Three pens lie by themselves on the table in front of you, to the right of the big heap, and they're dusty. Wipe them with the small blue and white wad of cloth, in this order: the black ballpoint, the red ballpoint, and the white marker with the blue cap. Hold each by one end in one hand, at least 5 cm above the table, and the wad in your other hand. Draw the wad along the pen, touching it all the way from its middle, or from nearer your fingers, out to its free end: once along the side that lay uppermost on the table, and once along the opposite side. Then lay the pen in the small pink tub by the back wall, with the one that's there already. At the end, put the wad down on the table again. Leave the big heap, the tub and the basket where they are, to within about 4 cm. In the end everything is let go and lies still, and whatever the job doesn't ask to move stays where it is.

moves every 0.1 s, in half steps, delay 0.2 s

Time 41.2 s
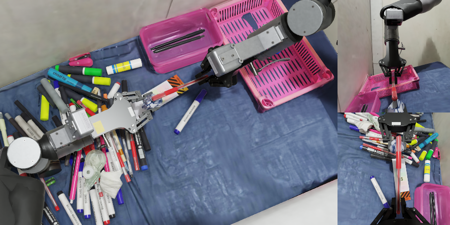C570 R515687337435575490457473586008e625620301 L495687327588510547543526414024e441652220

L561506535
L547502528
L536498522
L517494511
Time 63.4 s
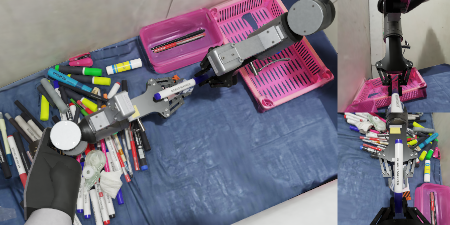C570 R515687337434575490457474586013e624611305 L509690335588509547543526413024e448654229

L502494501
L502492501
L502494501
L503494499
L503494499
L503494499
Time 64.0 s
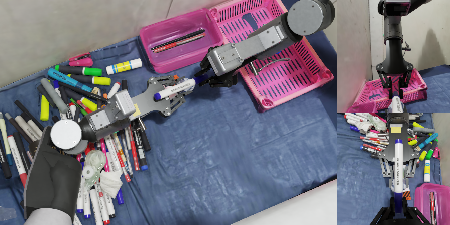C570 R515687337434575490457474586013e624611305 L510688335588509547543526414024e448654229

L504492500
L500500500
hold
hold
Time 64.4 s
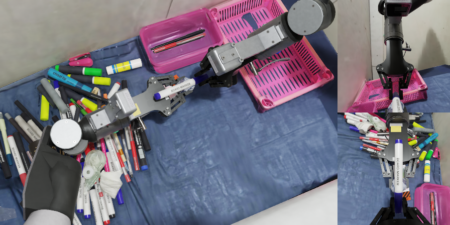C570 R515686337434575490457474586013e624611305 L509688335588510547543526414024e447654229

hold
L502496501
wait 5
L495494496
L491492492
L480488485
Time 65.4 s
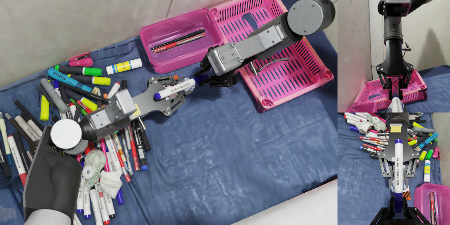C570 R515686337434575490457474586013e624611305 L509688335588510547543526413024e447654228

L473484482
L467478480
L464476478
L462472477
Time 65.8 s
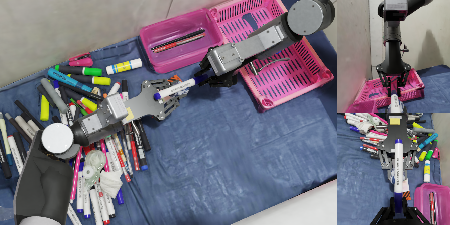C570 R515686337434575490457474586013e624611305 L505686331588510546543525413024e443653224

L462472477
L460472477
L460474477
L460476477
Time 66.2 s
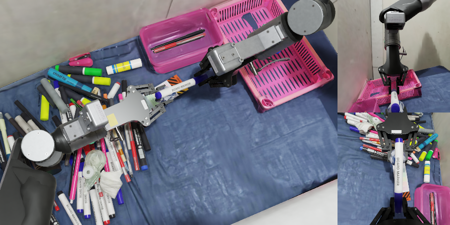C570 R515686337434575490457474586014e624611305 L497681326588509546543525413024e438651218

L463478475
L461482475
L457486473
L470496483
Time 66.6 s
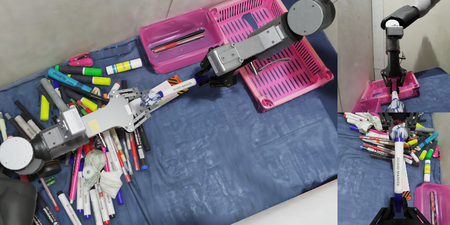C570 R516687337435575490457474587013e624611305 L490676321588508546543526413024e434649213

L487502495
hold
hold
hold
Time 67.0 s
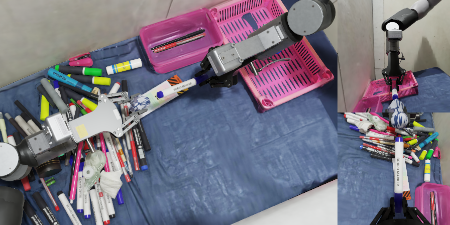C570 R516687337435575490457474587013e624611305 L486675319588509546543526413024e432647210

R503504529508506492490 L509520495492496508490
R505508559514510482490 L519536491484492513490
R507510592522516474490 L534554482477492518490
R508512610526520470490 L542568477472490521490
R505514615527522468490 L548570475471490522490
R503514616527522468490 L548570473471492522490
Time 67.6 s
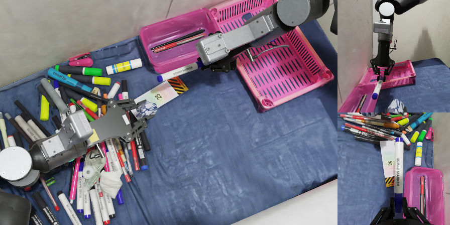C570 R518690355449586509462469587013e618612309 L491685318582528550547518414024e431647207

R499536604518514479490e432526528 L547566476471494522490
R496558592509508489490e431538519 L546568478469494522490
R499586563503506493490 L548566484470494520490
R493594538 L548566490472494521490
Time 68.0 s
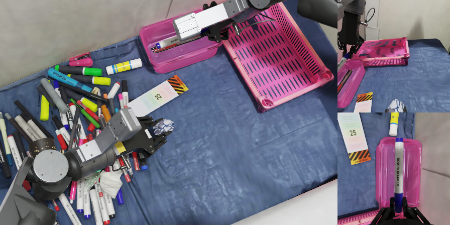C570 R519697377466590526466462586013e606615315 L500701313572552546551506414024e432648206

R494580519 L544564499484498513490
R499560513 L541558506494500504490
R499534506 L524552504
R502522501 L518538503
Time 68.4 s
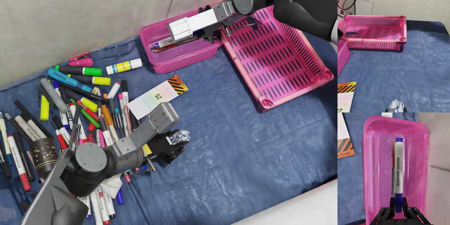C570 R518712383467590527467462586013e596622316 L508714312565565540553500415024e437651211

R500510500 L508526501
R502504501 L503520499
L500510500
L501506498
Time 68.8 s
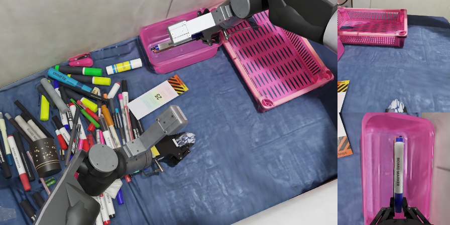C570 R518715383467591527467462586013e594623316 L510719313565565540553500415024e440653213

hold
hold
hold
hold
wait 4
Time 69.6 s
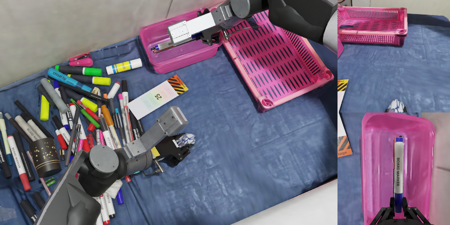C570 R518715383467591527467462586013e594623316 L510720313565565540553500415024e440653213

hold
hold
hold
R500500500500500500517 L500500500500500500526
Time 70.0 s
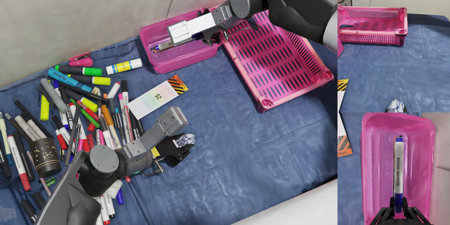C570 R518715383467591527467462586013e594623316 L510720313565565540553500415024e440653213

R500500500500500500517 L500500500500500500526
R498500499499500502513 L500500500500500500521
R496498498 L500500500500500500505
hold
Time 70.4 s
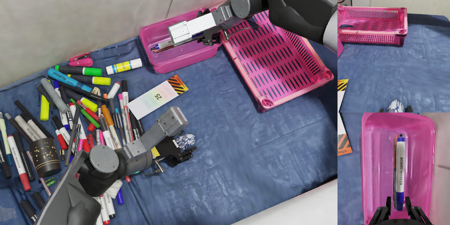C570 R518715384468591527466462586028e594623316 L510720313565565540553500415048e440653213

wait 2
R499478493 L490480493
R501460487 L479460487
R503438482 L462436482
R505424478 L454422476
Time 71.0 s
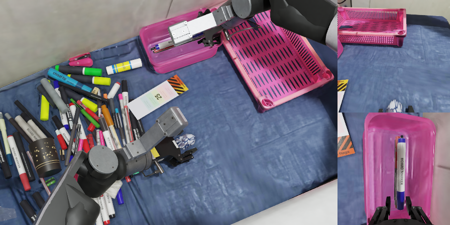C570 R519712382468591526467463587028e597621315 L509716311565565540552500415049e438651210

R508418475 L453422478
R514418473 L457428478
R521428472 L468444484
R523436471 L475460487
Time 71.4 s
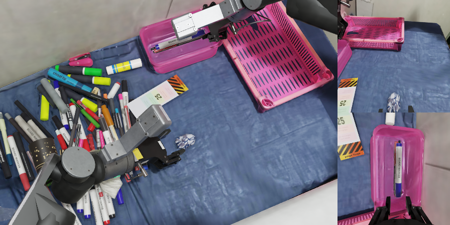C570 R521697376468591526467463587028e606616315 L501701306565565540553499415049e431646205

R520452478 L488480493
R513464484e525496487 L494492498
R508480492e512502492
R500494496
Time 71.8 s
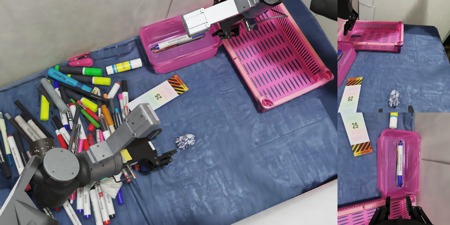C570 R525687372467591527467462586028e613612313 L498696305565565540553500415049e428643202

R499502497
hold
hold
hold
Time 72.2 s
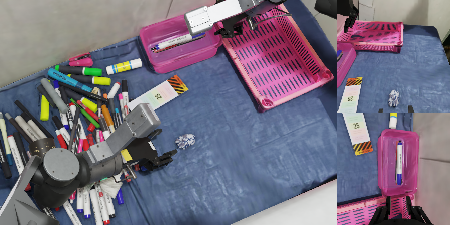C570 R525686372467591527467462587028e614612312 L498696305565565540553500415049e427643202

hold
hold
hold
hold
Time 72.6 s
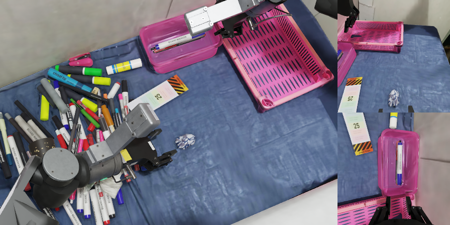C570 R525686372467591527467462587028e614612312 L498696305565565540553500415049e427643202

hold
hold
hold
hold
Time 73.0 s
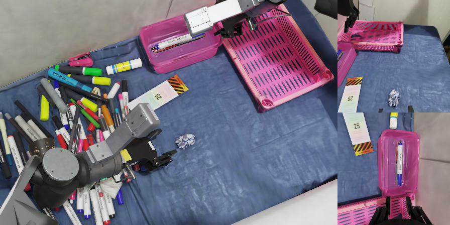C570 R525686371467591527467462587028e614612312 L498696305565565540553500415049e427643202

hold
hold
hold
hold
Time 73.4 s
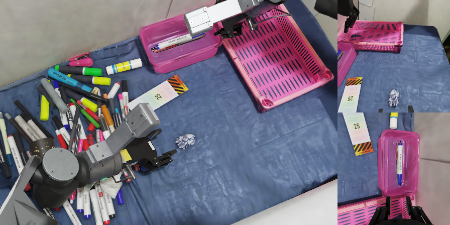C570 R525686371467591527467462587028e614612312 L498696305565565540553500415049e427643202

done
